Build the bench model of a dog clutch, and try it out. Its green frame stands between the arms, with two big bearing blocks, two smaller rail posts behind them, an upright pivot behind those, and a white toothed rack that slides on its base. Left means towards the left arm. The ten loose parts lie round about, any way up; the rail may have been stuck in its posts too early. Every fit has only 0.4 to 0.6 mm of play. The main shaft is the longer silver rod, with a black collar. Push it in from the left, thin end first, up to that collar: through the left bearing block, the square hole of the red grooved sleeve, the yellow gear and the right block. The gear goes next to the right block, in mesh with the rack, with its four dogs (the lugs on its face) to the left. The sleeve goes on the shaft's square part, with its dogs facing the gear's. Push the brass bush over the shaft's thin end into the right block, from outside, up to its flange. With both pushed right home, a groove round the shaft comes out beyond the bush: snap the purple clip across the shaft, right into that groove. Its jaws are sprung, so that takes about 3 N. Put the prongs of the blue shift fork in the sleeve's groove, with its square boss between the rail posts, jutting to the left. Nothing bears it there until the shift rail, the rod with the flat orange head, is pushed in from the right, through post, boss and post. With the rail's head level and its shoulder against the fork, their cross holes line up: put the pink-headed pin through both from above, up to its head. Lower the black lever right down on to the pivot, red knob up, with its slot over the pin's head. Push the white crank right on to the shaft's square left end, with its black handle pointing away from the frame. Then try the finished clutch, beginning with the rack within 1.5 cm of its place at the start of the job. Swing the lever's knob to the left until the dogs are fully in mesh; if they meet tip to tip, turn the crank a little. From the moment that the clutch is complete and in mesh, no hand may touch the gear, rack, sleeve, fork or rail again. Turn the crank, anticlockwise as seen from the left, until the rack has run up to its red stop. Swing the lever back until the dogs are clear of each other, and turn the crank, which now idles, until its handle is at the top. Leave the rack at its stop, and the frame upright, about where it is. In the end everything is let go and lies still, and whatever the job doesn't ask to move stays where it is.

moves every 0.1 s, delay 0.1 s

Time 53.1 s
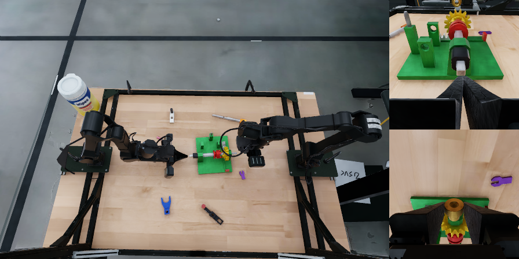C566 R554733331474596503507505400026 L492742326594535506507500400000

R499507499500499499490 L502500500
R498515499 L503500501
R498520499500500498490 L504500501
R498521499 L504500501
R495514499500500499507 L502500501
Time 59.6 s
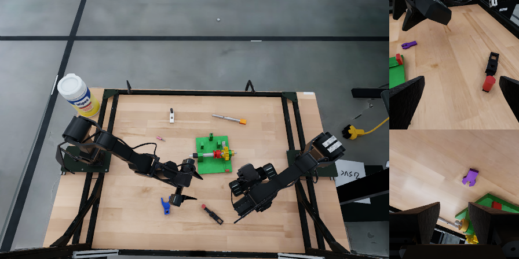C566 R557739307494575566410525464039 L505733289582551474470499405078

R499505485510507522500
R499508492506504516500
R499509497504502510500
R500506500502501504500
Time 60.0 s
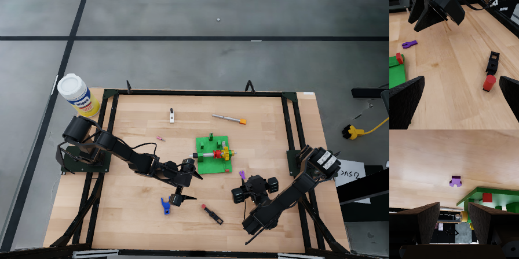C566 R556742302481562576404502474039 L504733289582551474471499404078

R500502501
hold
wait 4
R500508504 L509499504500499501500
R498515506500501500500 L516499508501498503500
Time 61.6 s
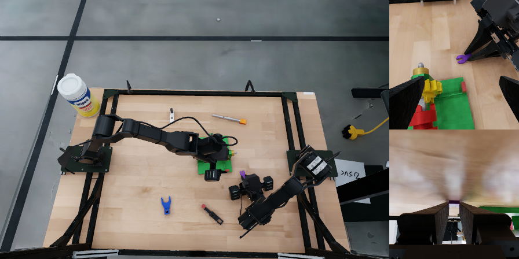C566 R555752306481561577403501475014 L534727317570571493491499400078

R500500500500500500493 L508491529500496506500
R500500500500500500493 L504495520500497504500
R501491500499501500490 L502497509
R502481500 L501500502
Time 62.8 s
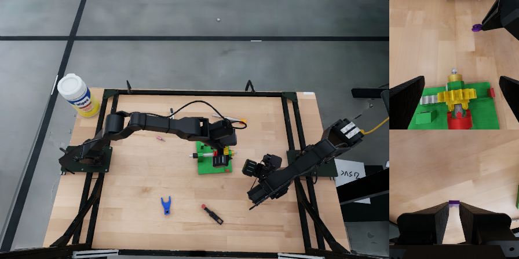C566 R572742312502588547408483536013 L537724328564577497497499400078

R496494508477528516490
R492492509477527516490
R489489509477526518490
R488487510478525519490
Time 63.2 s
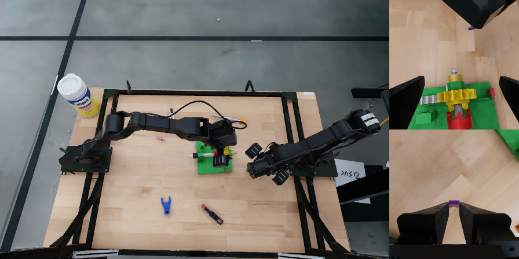C566 R570739316493598517434482573013 L537724328564577497497499400078

R482483513479525522490
R479481514480524523490
R469476518482523524490
R462473520483521524490
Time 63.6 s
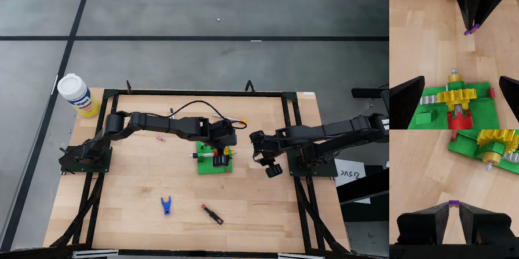C566 R562733321465594497468491594013 L537724328564577497497499400078

R459480520488516520490
R460490517492511515490
R474502510496506508490
R486509506498503504490
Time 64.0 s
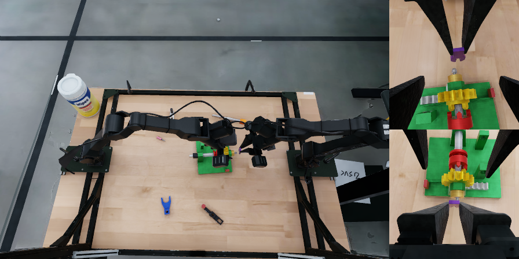C566 R547727328442581494490500600013 L537724328564577497497499400078

R497509501
R499503501
hold
hold
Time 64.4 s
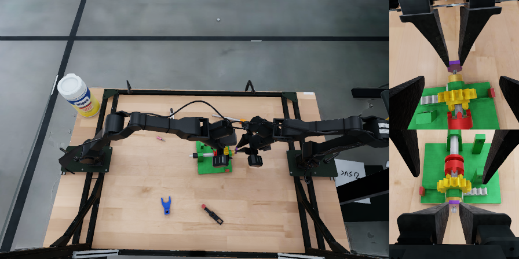C566 R544729329440580494492501600013 L537724328564577497497499400078

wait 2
R501504500
R501508500
R500507500500500499506
R498505500
R498504500
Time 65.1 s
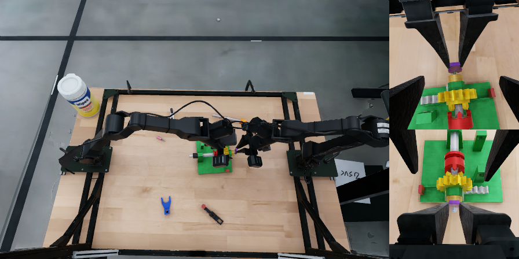C566 R545731329441580494492501600013 L537724328564577497497499400078

R498504500
R500505500
R500505500
R500507500
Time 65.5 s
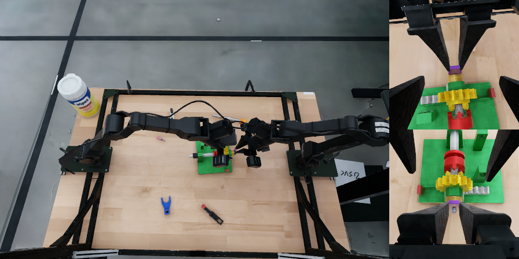C566 R544733329441580494492501600013 L537724328564577497497499400078

R500508500
R501508500
R500508500
R501506500
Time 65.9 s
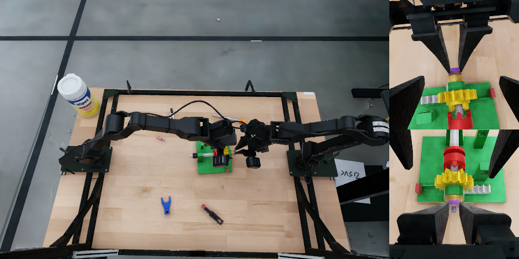C566 R544736329440580494492501600013 L537724328564577497497499400078

R501502500
hold
hold
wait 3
R500501500500500500514 L498499509500498500500
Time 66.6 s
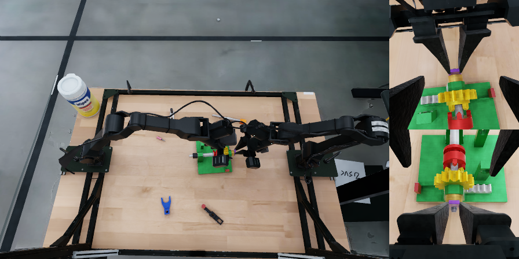C566 R544736329440580494492501600014 L537724328564577497497499400078

R500501500500500500513 L497500518500496500500
R503491500500500500509 L494498535500493500500
R506480501 L492497548500491500500
R507479522502505497506 L488497556500490500500
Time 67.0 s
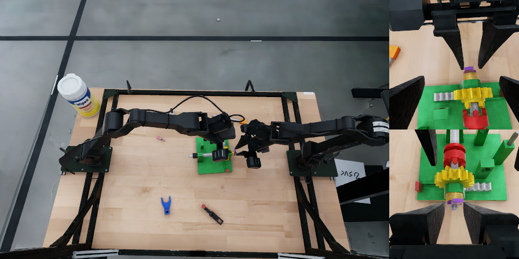C566 R545735329441580494492501600025 L536723338564577501503499400078

R508484542502509494506 L485497558500489500500
R510496559502512491514 L484498550500490500500
R512506566501514490511 L486498542500492500500
R517512566500514490513 L490499527500495500500
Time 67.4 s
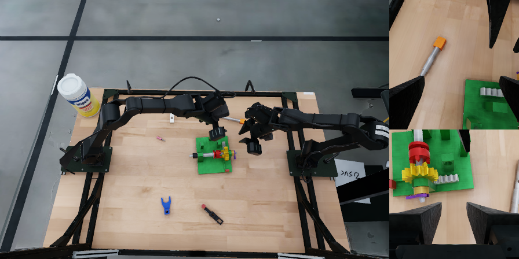C566 R549731346449586503505500600037 L531722360563577511518499402078

R520514563499513491508 L493498519500496500500
R519518551498511492505 L497499507
R517520541498509494500 L500498501
R510518524499505497500 L500499500
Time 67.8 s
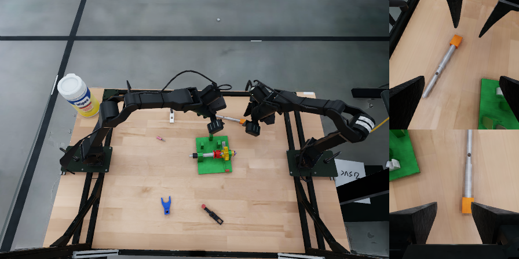C566 R557737368461592508522501597047 L529722366562577514523499403078

R504515514
R499508504
R499502502
hold
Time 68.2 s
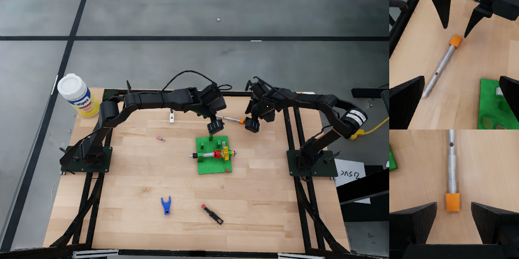C566 R559742374463592509526501597047 L529722366562577514522499403078

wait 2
R498508500 L500502490503505501500
R496516500500499500500 L500504479507509503500
R496519500500498500500 L500507463512516506500
R497517500 L499508453516520507500
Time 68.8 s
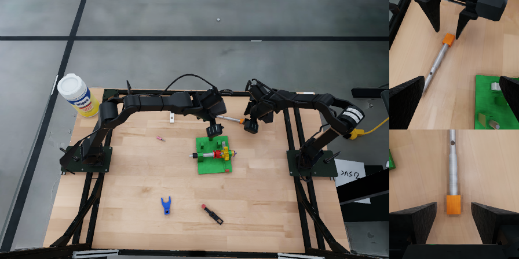C566 R559746373463592508525501597047 L529723361561578513514506401078

R497514500 L495510444519525508500
R497513500 L492511439521528508500
R498507501500499500462 L489511439522529508500
R500502500500500500462 L486510441523529508500
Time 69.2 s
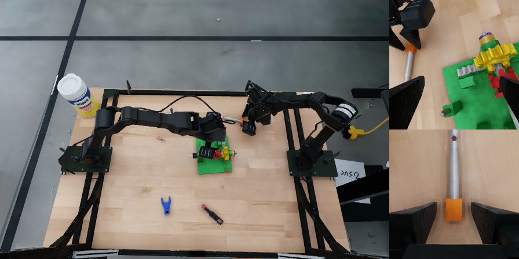C566 R557752374462592508524501597042 L526727338558581512476531408078

R500500500500500500474 L483510444523529507500
R500499500500500500489 L481510445522530507500
R500499500500500500489 L478509449522530506500
R500500500500500500489 L476509451523529506500
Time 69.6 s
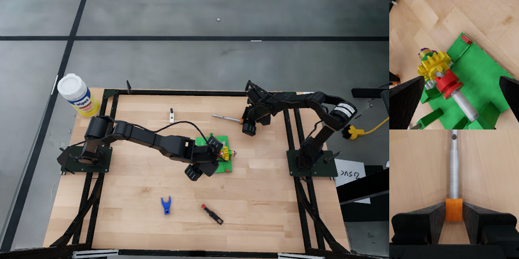C566 R558752373463592508523501597022 L518730316556582512439551439078

R500491499 L473509454523529505494
R500482497500499500490 L472508455523530505494
R507473481500494500490 L470508458523530505491
R514469466500490499490 L469507460523530504494
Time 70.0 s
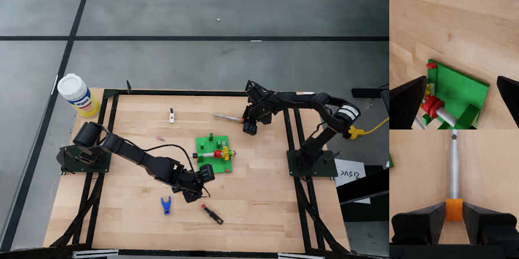C566 R558747372462592507522501597022 L507733297556582514419558488072

R522479452500486499490 L467508463523529504491
R527490446500485499490 L467507466524529503494
R523500449500485500490 L466506469524529503489
R517503457500487500490 L465506471524529503492
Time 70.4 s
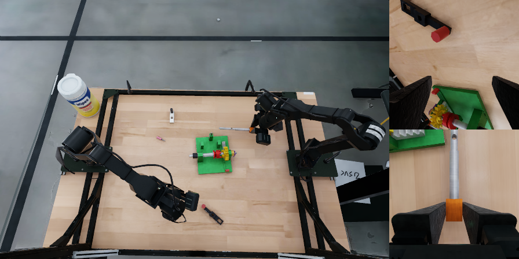C566 R566740354462593500504501600022 L494735283559579515423550540062

R505503472500491500490 L465507474524529502488
R495502483500495500490 L465507477524529501492
R494501493 L466507480524529501493
R498500498 L467507482524528500500
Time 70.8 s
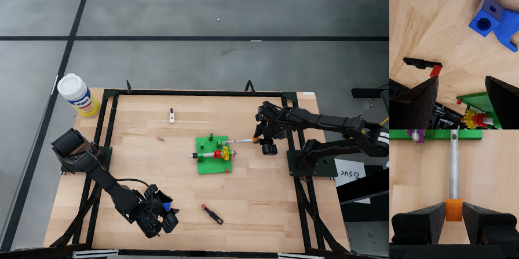C566 R567740343462593496492501600022 L479737273564576515448528581048

L472507486520523500500
L477507490517519500500
L486506494511513500500
L492507498508509499500
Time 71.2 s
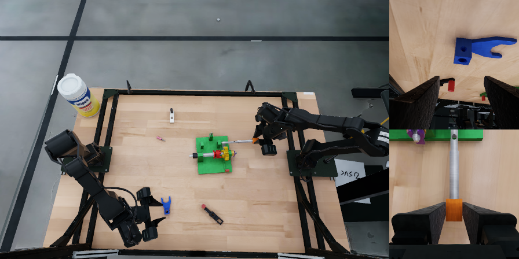C566 R567740343462593496493501600022 L469740268568572513476505597046

L497504499504504500500
L499502500
hold
hold
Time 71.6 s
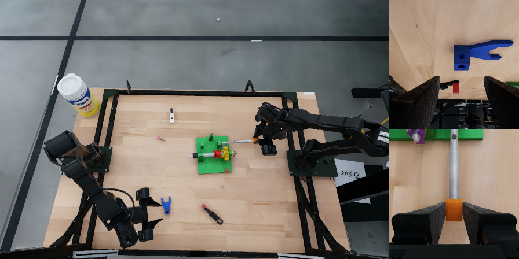C566 R567740343462593496493501600022 L467741268569571513482500598046

hold
L502508500
L505515501500500499500
L507518502
L507517502
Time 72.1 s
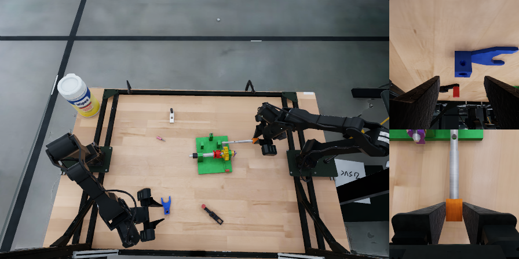C566 R567740343463593496493501600022 L469745268570571512482501598046

L505514502501499500500
L504512501
L502507500500500500462
L502502500500500500462
